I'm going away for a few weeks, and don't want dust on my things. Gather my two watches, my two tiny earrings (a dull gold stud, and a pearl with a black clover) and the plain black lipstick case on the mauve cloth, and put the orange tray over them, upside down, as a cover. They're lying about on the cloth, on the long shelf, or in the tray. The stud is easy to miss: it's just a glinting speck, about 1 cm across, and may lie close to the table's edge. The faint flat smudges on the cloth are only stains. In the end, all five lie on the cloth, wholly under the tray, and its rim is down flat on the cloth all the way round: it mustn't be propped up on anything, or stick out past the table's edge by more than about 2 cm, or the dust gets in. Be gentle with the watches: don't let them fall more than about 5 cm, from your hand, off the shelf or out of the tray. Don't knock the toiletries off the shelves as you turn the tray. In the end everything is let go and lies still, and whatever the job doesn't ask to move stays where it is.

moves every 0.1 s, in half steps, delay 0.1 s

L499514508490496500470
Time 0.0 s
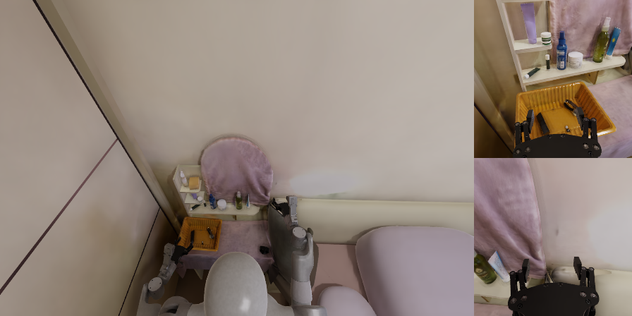C545 R559740407487524596599501513071e567770277 L423774361528526593596499472070e416749223

L497528518481490502470
L498550538465484505479
L498572551451478504494
L500574560447476505500
L500576565447474505500
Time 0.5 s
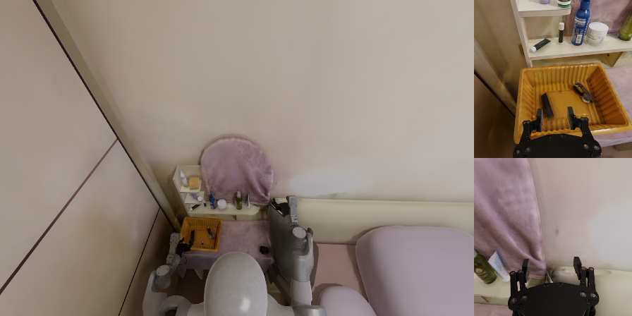C545 R559740407487524596599501513071e567770277 L421789368512555583599496488041e413755235

L499574568447474505500
L504572567447476502500
L506548555463482499500e462492630
L491540536470488507500e454478598
L491522520482494507500
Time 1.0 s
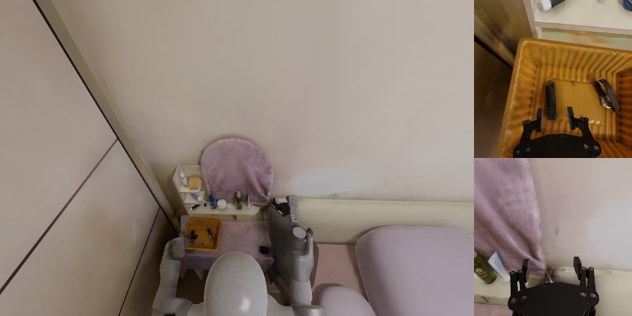C545 R560740407487524596599501513071e567770277 L421806380497584554599497510040e415765267

L498504510
hold
hold
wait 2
L500516503
L499530508
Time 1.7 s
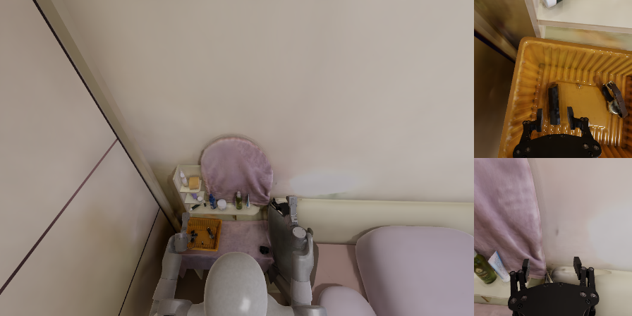C545 R560740407487524596599501513071e567770277 L420808382494587550599500512040e412763274

L494540515e463478512
L494544518e460474518
L489536515
L496524511
L495510507
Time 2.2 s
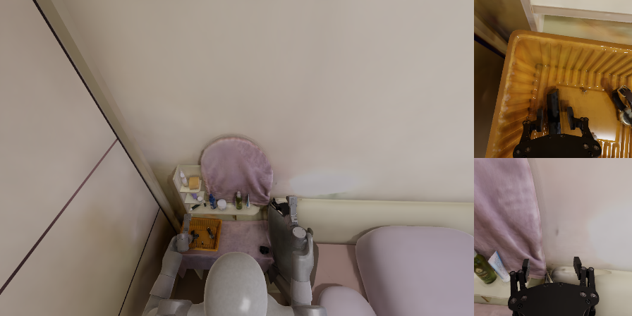C545 R560740407487524596599501513071e567770277 L420818385494587549599500512040e407760276

L497502503e488492502
L497498503e488492502
L497498503
L497498503
L497498503
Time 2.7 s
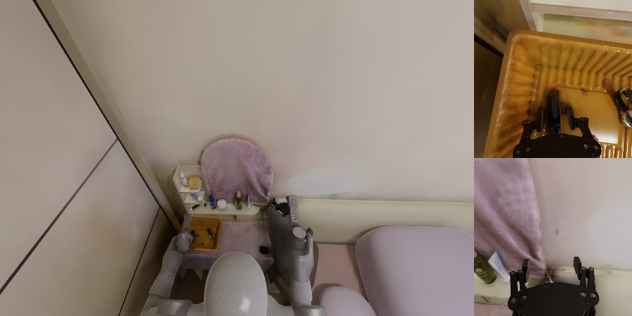C545 R560740407487524596599501513071e567770277 L420819386494587549599500512040e405759277

L497498503
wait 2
L500500500500500500460
L500500500500500500460
L500500500500500500472
L500500500500500500479e480486504
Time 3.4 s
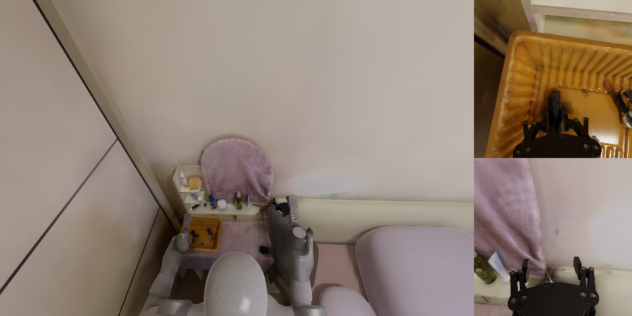C545 R560740407487524596599501513071e567770277 L419819386494587549599500512022e405759277

L500500500500500500479e480486504
L496500498500502503479
hold
L504502499
hold
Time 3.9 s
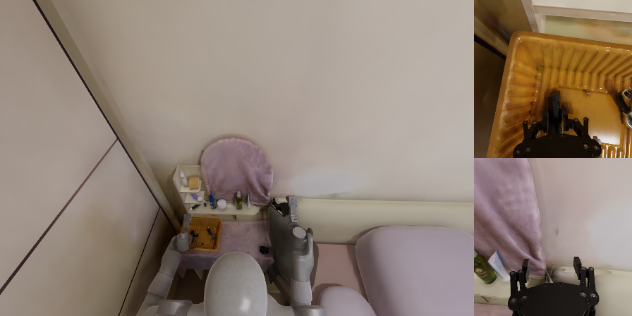C545 R560740407487524596599501513071e567770277 L419819386494587550599501511022e403757278

hold
hold
hold
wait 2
L499484498
L500468500
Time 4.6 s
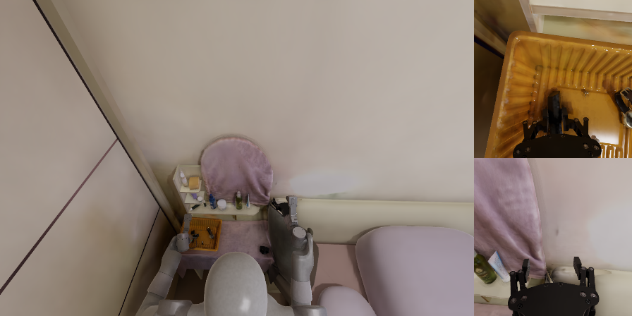C545 R560740407487524596599501513071e567770277 L420819386494587550599500511022e403757278

L517432499502508499490
L536406496502516499490e472474510
L573418494503536500490e456458519
L602444491503554503490
L622464482500562500490
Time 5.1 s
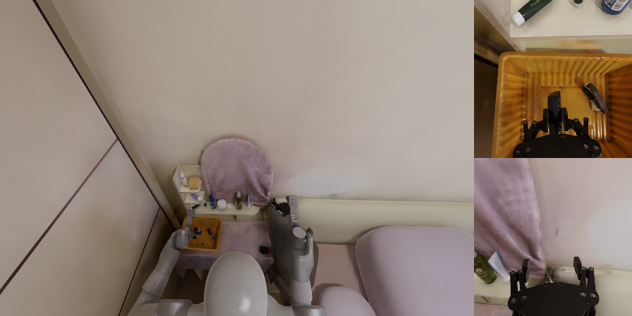C545 R560740407487524596599501513071e567770277 L430802385504587550600499493022e397751281

L624468483500562500490
L622470482501560502490e474446560
L624470483501560502490e483444571
L618468486503562503490
L622468485501562502490
